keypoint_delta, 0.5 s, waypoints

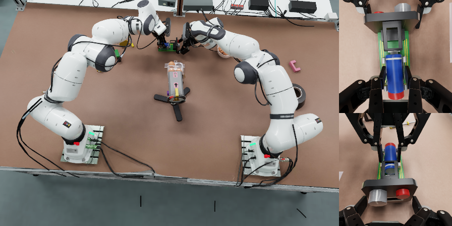R 68 1261 970, -69 72 6, 8 0 100, 88. L -21 1233 974, 32 95 -2, -8 0 -100, 38. Camera 1276, 1 93 36, 100 -1 0

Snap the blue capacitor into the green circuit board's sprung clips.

R501498499500500496500500505 L500500500500500500500500500
